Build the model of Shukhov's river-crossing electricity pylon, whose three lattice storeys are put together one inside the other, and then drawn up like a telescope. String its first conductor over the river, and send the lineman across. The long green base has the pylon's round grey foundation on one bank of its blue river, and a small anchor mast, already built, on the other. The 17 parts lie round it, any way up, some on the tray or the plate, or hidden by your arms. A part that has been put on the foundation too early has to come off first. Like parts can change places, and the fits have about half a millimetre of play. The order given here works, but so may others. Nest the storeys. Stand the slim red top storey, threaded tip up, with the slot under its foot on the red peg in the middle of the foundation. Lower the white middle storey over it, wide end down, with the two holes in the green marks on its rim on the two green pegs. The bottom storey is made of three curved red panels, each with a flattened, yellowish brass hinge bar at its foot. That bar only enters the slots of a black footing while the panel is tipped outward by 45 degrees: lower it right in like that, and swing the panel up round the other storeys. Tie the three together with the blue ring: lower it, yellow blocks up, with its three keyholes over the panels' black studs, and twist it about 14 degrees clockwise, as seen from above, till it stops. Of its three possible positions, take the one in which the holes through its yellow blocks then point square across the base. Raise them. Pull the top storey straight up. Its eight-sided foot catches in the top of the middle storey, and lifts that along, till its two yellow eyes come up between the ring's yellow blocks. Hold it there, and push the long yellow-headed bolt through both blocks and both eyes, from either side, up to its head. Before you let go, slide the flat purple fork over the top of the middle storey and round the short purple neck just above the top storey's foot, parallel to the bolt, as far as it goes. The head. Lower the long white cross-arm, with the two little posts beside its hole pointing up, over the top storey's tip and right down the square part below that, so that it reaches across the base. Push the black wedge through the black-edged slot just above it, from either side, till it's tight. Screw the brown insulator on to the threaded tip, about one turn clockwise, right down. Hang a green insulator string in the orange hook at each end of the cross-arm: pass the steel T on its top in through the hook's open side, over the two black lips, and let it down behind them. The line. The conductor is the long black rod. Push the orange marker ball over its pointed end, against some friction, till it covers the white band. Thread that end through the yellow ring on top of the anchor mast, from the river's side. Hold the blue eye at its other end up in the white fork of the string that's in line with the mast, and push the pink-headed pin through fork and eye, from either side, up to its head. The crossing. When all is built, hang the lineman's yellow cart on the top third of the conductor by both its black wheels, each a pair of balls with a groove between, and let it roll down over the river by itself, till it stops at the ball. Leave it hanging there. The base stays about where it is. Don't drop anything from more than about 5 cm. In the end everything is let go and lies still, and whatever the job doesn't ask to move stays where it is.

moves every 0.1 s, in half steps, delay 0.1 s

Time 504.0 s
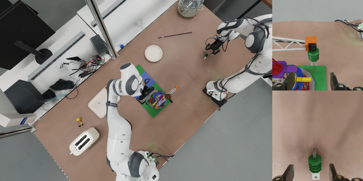C582 R697789388472586457583500445059e689641341 L527708256547571448426499433058e486656177

R503520486
R504516487
R505510489
R504508490
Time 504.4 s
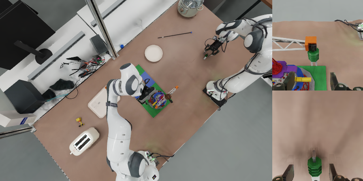C582 R696791387472586457583500445059e689642342 L527708256547571448426499433058e486656177

R504506490
R504506490
R504504490
R500500492
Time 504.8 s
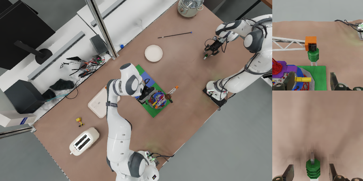C582 R697792386473586458583499445059e689642342 L527708256547571448426499433058e486656177

R497496494
R494494500
R493492502
R493492502
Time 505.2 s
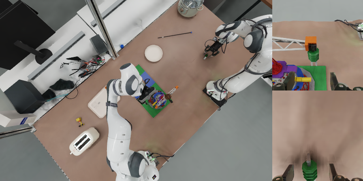C582 R698792386473587458583499445059e689642342 L527708256547571448426499433058e486656177

R494492500
R496494499
hold
hold
